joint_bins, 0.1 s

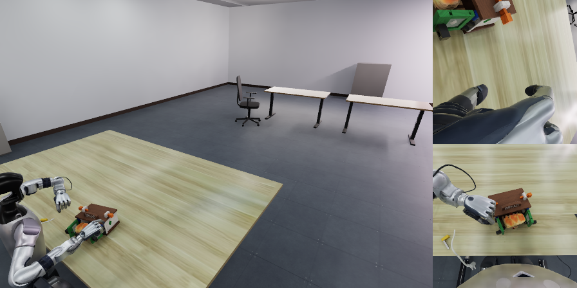R joints 39 -47 -20 -41 -34 8 -16, 243 -251 215, 73 29 -62, 68 -20 70, 41, tips -2 69 136, 0 124 134, -12 81 87, -26 81 86, -39 85 77. L joints -71 58 -72 27 67 -92 57, 193 86 194, -47 -27 -84, -17 -91 38, 0, tips 6 88 128, 3 104 129, 12 82 88, 27 82 88, 40 85 79. Camera -206 -1270 1109, 76 50 -41, 55 -84 0

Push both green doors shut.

128 128 128 128 128 128 128 123 128 128 128 128 128 128 128 128 128 128 128 128 128 128 128 124 124 128 123 139 128 132 0 128 128 128 128 128 128 128 128 128 128 128 128 128 128 128
